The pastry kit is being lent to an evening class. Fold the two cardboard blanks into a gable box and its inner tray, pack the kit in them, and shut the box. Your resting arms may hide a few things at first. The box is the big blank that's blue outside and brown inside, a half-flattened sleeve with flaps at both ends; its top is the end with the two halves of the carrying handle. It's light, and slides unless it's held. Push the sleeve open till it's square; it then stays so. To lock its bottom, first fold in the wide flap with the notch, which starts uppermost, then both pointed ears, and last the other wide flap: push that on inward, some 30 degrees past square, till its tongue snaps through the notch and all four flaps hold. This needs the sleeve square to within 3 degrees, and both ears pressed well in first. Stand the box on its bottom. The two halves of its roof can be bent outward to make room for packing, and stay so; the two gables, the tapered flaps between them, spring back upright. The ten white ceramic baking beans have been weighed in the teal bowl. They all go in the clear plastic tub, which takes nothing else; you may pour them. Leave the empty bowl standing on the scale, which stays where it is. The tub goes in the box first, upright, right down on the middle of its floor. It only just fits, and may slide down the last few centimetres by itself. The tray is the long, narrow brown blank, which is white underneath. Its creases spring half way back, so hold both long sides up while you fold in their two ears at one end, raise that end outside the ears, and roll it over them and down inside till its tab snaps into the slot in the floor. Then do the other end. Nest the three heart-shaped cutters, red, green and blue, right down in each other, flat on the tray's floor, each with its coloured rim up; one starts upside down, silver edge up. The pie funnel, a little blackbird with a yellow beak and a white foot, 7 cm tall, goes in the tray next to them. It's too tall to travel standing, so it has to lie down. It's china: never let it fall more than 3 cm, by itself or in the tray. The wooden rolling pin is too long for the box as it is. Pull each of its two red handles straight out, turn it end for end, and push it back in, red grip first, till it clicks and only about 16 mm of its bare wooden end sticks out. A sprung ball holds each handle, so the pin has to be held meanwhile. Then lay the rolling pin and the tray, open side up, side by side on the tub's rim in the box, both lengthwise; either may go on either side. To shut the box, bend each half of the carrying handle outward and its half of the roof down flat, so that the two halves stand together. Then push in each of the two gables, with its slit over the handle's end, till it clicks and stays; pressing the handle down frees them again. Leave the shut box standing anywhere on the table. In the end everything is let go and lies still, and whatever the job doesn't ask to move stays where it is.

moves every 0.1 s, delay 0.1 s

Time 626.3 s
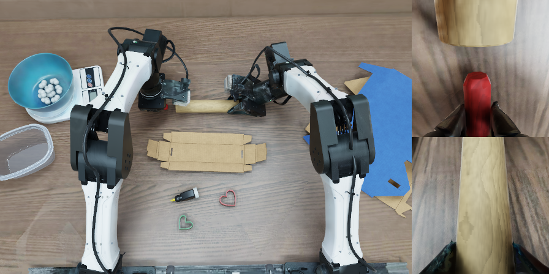C569 R510722357430571495496502600036 L460720358500600498501498400016

L507502500500499498490
L513503500500499496490
L519503500500499494490
L522504500499499492490
L518504500499498493490
L516505500499498493490
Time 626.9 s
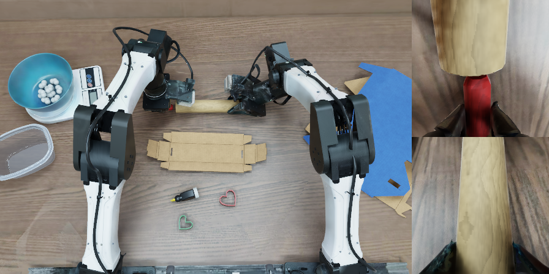C569 R510722357430571495496502600036 L465720358504600498499498400016

L515507499499498493490
L515507500499498493490
L514507499499498494490
L514508498498498492490
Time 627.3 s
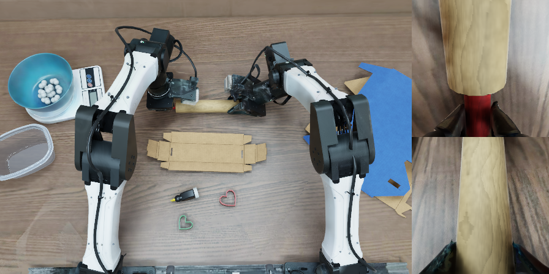C569 R510722357430571495496502600036 L468720359507600499500499400016

L517508498498498488490
L520508499499499484490
L520508498498499483490
L513507496497499488490
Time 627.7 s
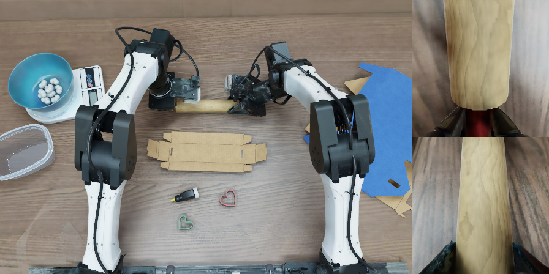C569 R510722357430571496496502600036 L470720359514599500500500400016

L509506495497499491490
L508506496498499493490
L508506496498499493490
L508506496498499494490
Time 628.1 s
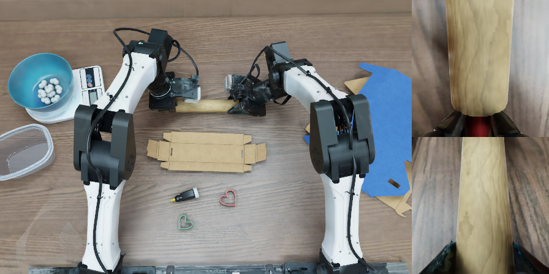C569 R510722357430571496496502600036 L471721359518598499501499400016

L507504496498500495490
L507503496498500496490
L507503496498500497490
L506502496
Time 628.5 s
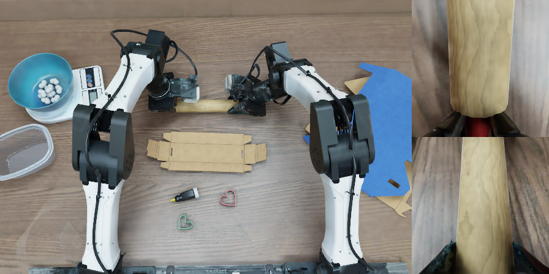C569 R510722357430571496496502600036 L471721359521598499502499400016

L506502497
L506501497
L506501498
L506501498
L505501498
L505501498
L505501498
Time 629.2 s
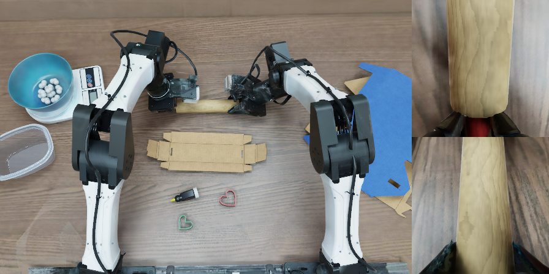C569 R510722357430571496495502600036 L471722359522598499502498400016

L505501498
L505501498
L504501498
L504501498
L504501499
L503501499
L503501499
L503501499
L503501499
L503501499
L503501499
L503501499
L503501499
R499500499500501498490 L503501499500501500525
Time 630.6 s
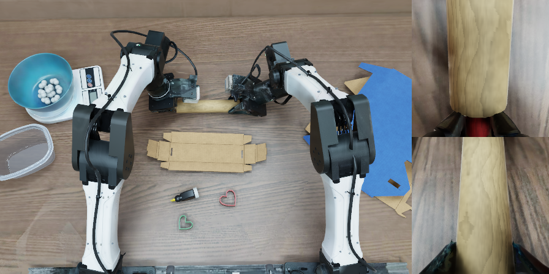C569 R511722357430571496495502600036 L472722359522597498503498400016

R499500499500501496490 L503501499500501500525
R499500499499501496490 L503501499500501500517
R499500500500501497490 L494502501
L480503503501497506500
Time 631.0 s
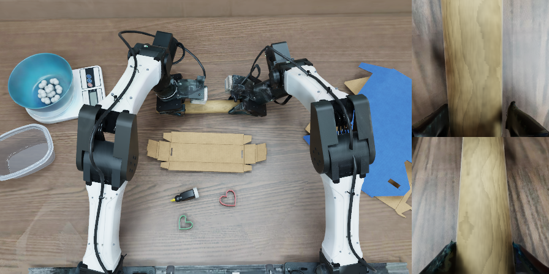C569 R511722357430572495495502600036 L478721358528596498499498400040

L478503504500497506500
R499499500500501497490 L480503503500497506500
L482502503501498506500
L470501502501498507500
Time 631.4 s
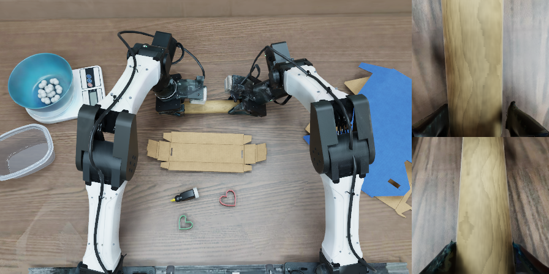C569 R511722357430572495495502600036 L477721358527596498500498400040

L461498500501498507500
L461494500501499506500
L465493500502501497500
L472495500503502488500
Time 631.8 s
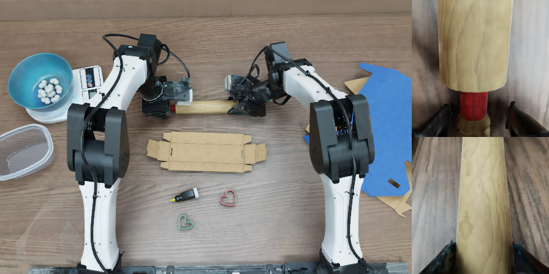C569 R510722356431572495496503600036 L465724357522598496505495400040

R501499502 L476496501503503481500
R501499502 L479498504504503477500
R502499502 L488498505505503476500
R502499502 L500498505505504474500
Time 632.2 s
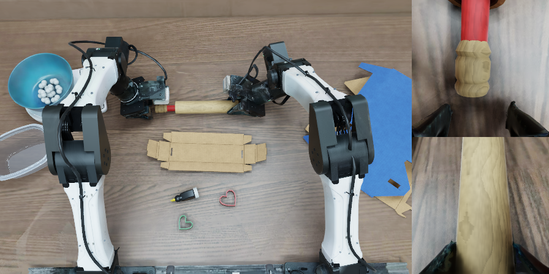C569 R510722356432573495496503600036 L454723357537593497507495400040

R502499502 L510499503505505473500
R502499502 L514497502505506472500
R502499502 L514495502505505479500
R501499502 L511495503504504486500
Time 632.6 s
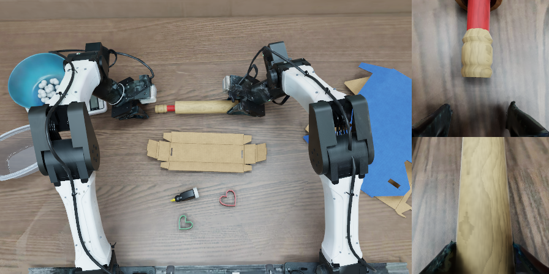C569 R510722356432573495496502600036 L454723357557582499504496400040

R501499502 L509495504504503492500
R501499501 L508498504503502495500
R501499501 L506499504502502496500
L505499504502501497500
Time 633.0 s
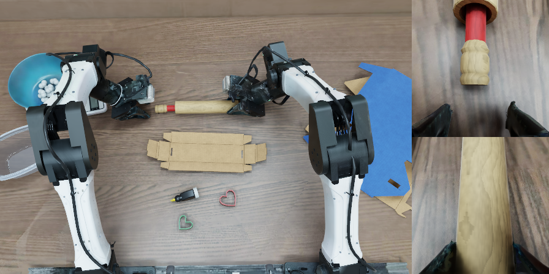C569 R510722356432573495496502600036 L455722357563578500502498400040

L504500504502501498468
L502499504502501499468
L501499503501501499486
L500499503
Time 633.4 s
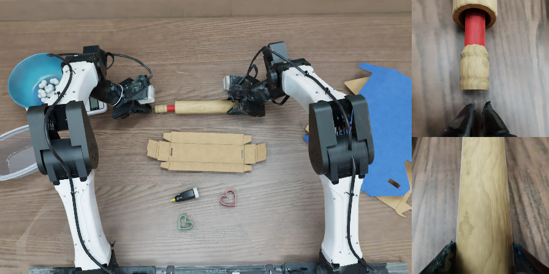C569 R510722356432573495496502600036 L456722357565576500502498400006

L500499502
hold
L510498498
L521497497
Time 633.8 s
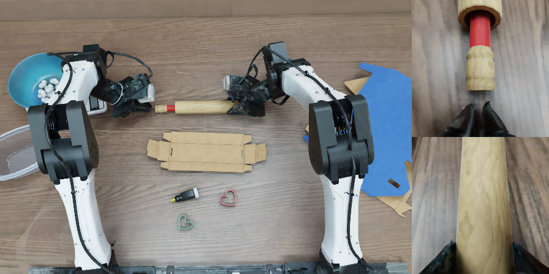C569 R510722356432573495496502600036 L456722358565576500501500400005

R499501499 L527497496
R497503497499499500490 L529495494
R497502497 L525490498500499500500
R497502498 L519488499
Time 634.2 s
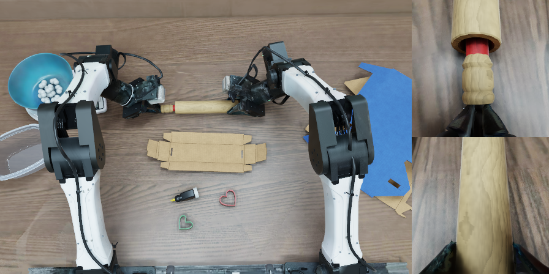C569 R510722356432573495496502600036 L463723358566575499499499400005

R497502498 L515488499
R497502499 L513487499
R497502499 L511487499501499501500
R497502499 L513486499
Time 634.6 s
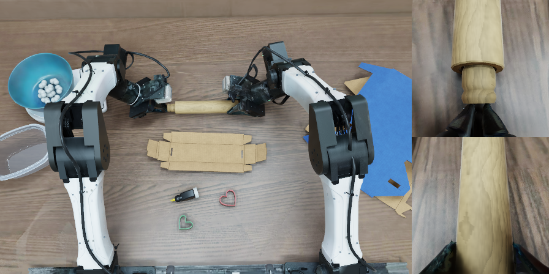C569 R510722356432573495496502600036 L467723358566575498500498400005

R497501499 L514486498502500500500
R497501499 L517485498502500499500
R497501498 L518484498501500498500
R497501498 L518484497
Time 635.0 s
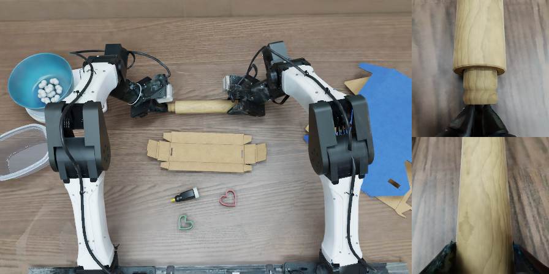C569 R510722357433574496496502600036 L468723359565576499501498400005

R497501498 L518484497501501497500
R497501498 L517484497502501497500
R497501498 L517484498502502497500
R497501498 L517484497502502497500
R497501498 L517484498502502497500
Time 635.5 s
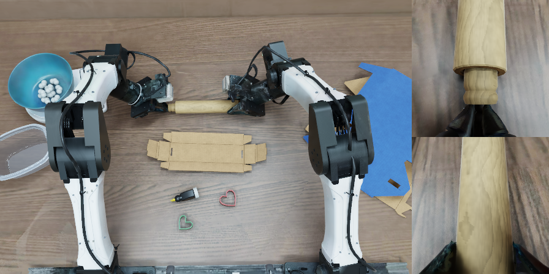C569 R510722357433574496496502600036 L468723359565576499502497400005

R497501498 L517484498502502497500
R497502498 L514486498501501497500
R497501498 L511488498501501496500
R497502497 L511488498501501495500
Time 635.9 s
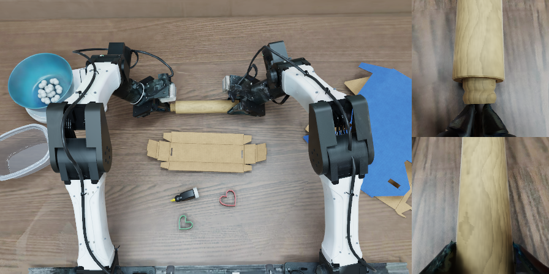C569 R510722357433574496495502600036 L469722358564577500502498400005

R497501498 L511489499501501495500
R497502497 L510491500501501496500
R497501498 L510491500501501496500
R497502498 L510491500501502495500
